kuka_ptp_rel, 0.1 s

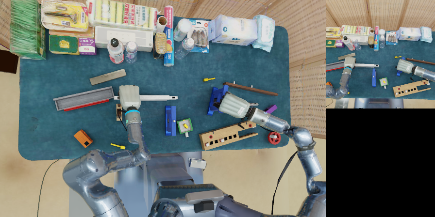R joints 20 -89 74 -81 -55 -45 -105, 402 -191 140, -1 -1 -100, 25 97 -1, 19, tips -16 98 113, -35 115 139, -40 78 98, -55 78 85, -68 79 71. L joints -66 -86 -5 -101 0 74 50, 434 213 70, -1 -10 -99, 100 1 -1, 20, tips -7 99 113, 12 116 145, 17 79 86, 33 80 75, 51 81 70. Camera 352 246 948, 4 -20 -98, -1 -98 20

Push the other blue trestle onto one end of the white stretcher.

R: PTP_REL {A1 3.84, A2 -0.62, A3 -1.49, A4 0.84, A5 -0.27, A6 0.68, A7 0.53}
R: GRIP(0.0)
L: GRIP(0.0)
